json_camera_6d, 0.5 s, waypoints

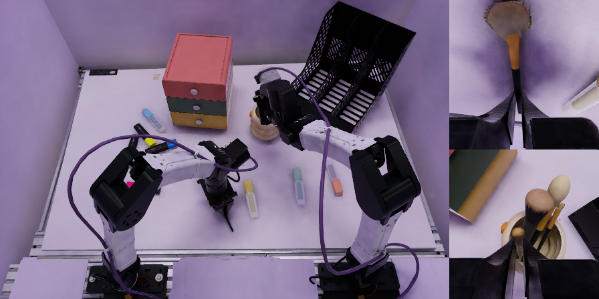R 112 -128 1025, -29 -48 83, 93 -35 12, 7. L -4 177 984, 4 53 85, 92 -36 18, 6. Camera 942, -3 -53 -85
{"right": {"position": [0.112, -0.128, 1.025], "rotation": [-0.233, -0.806, -0.544, 0.929, -0.350, 0.121], "gripper": 0.007}, "left": {"position": [-0.004, 0.177, 0.984], "rotation": [-0.399, -0.770, 0.498, 0.916, -0.357, 0.181], "gripper": 0.006}}

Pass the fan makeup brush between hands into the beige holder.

{"right": {"position": [0.113, -0.125, 1.026], "rotation": [-0.233, -0.808, -0.542, 0.930, -0.348, 0.119], "gripper": 0.019}, "left": {"position": [-0.006, 0.183, 0.990], "rotation": [-0.398, -0.769, 0.500, 0.917, -0.347, 0.197], "gripper": 0.000}}
